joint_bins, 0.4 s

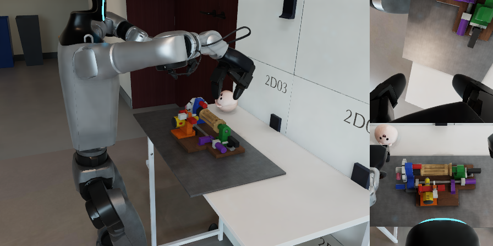R joints -95 -69 87 -15 3 49 38, 330 -163 217, -23 -8 -97, 93 26 -25, 59, tips -18 48 129, -20 118 126, -50 44 59. L joints -84 77 -92 -29 -27 56 19, 336 183 182, 15 -10 -98, 97 -16 17, 31, tips 10 63 124, 11 102 130, 46 41 54. Camera -90 -920 514, 34 85 -40, 93 -37 1

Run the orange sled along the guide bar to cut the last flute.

128 127 128 127 128 128 128 177 128 128 128 128 128 128 128 128 128 128 128 128 128 128 128 128 98 128 128 128 128 128 128 128 128 128
